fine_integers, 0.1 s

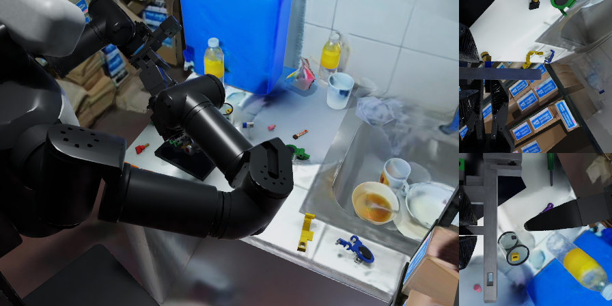R 427 -13 156, 60 35 -72, 78 -43 45, 10. L 444 57 177, -9 -97 -22, -56 -13 82, 30. Camera -143 -708 1068, 46 46 -76, 71 -70 0
42739,-1298,15632,23343,16356,11480,1006,44425,5661,17716,17019,-5889,3419,2994

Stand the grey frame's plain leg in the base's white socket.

43000,-1309,15955,23346,16273,11564,0,44447,5655,17604,17053,-5885,3427,3008
